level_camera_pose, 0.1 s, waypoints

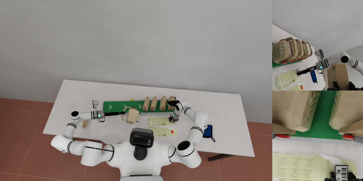R 301 1381 461, 0 100 0, 100 0 9, 30. L -116 1089 425, 96 21 17, 26 -91 -33, 22. Camera 1398, -2 87 49, 100 2 0
R575845365500600500600500509030 L471772356596521517526409467022

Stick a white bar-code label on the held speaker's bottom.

R575846365500600500600500508029 L471772356596521517525409467000
